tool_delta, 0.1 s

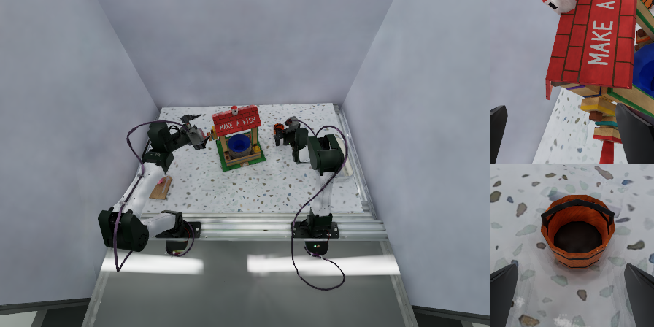R 160 887 716, -38 21 90, 92 1 39, 84. L -204 631 557, 77 12 63, 37 71 -59, 85. Camera 932, -4 86 51, 100 5 0

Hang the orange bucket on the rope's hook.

R532504506500510498501 L500500500500500500501
